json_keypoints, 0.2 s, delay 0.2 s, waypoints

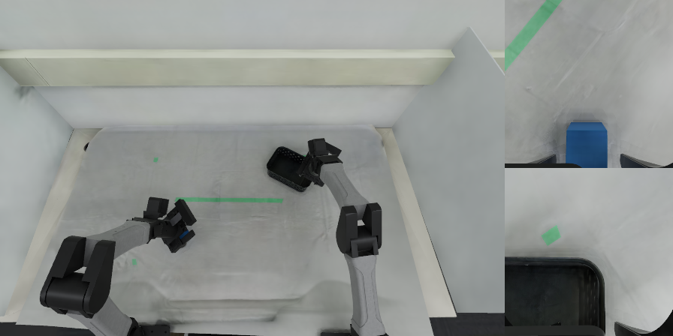R 562 -235 45, 42 -12 -90, -47 -88 -11, 61. L 312 260 26, 24 -37 -90, -80 -60 3, 73. Camera 79 -9 986, 49 0 -87, 3 -100 1
{"right": {"points": [511.4, -220.6, 152.9, 581.2, -199.0, 49.4, 543.3, -270.0, 40.7]}, "left": {"points": [283.1, 304.4, 134.2, 274.5, 232.6, 27.6, 349.5, 288.3, 25.0]}}

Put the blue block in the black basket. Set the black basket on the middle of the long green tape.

{"right": {"points": [513.4, -229.8, 150.6, 584.7, -208.4, 48.1, 546.3, -279.2, 38.7]}, "left": {"points": [283.5, 303.7, 135.6, 277.2, 232.1, 28.7, 351.5, 288.7, 27.3]}}
